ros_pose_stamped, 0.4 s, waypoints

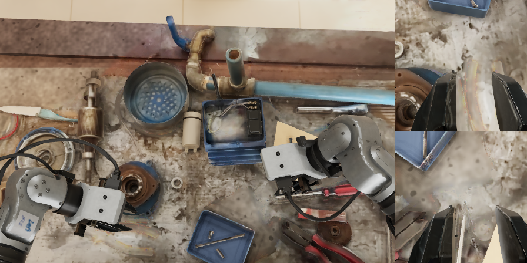R 254 -59 76, -25 53 -81, 95 28 -12, 28. L 182 185 92, -15 -66 -74, -98 17 5, 23. Camera 109 7 862, 28 9 -96, 5 -100 -8
right_pose: {position: {x: 0.2542, y: -0.0592, z: 0.0764}, orientation: {x: -0.585, y: -0.750, z: -0.138, w: 0.275}}
right_gripper: {position: 0.0277}
left_pose: {position: {x: 0.1822, y: 0.1851, z: 0.0921}, orientation: {x: 0.607, y: -0.706, z: 0.215, w: 0.293}}
left_gripper: {position: 0.0230}

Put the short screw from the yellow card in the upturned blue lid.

right_pose: {position: {x: 0.3405, y: -0.1029, z: 0.0544}, orientation: {x: -0.643, y: -0.723, z: -0.174, w: 0.185}}
right_gripper: {position: 0.0280}
left_pose: {position: {x: 0.1829, y: 0.1850, z: 0.0912}, orientation: {x: 0.604, y: -0.709, z: 0.214, w: 0.294}}
left_gripper: {position: 0.0219}
